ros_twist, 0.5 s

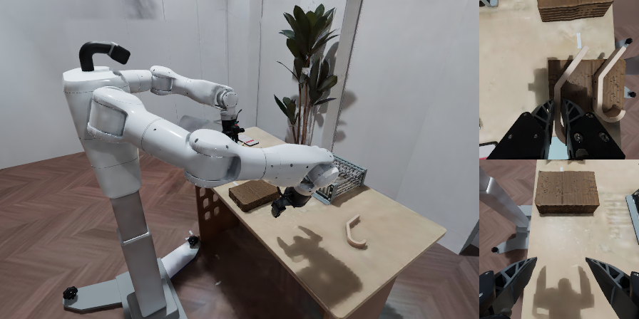R 451 -396 86, -2 42 -91, 100 4 0, 88. L 509 100 93, -1 -17 -99, -100 4 0, 9. Camera -51 -930 688, 44 75 -49, 86 -51 0

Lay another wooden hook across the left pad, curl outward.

right_twist: {linear: {x: 0.000, y: 0.000, z: 0.000}, angular: {x: 0.00, y: 0.00, z: 0.00}}
right_gripper: {position: 0.089}
left_twist: {linear: {x: 0.001, y: -0.014, z: -0.001}, angular: {x: 0.00, y: 0.00, z: 0.01}}
left_gripper: {position: 0.000}
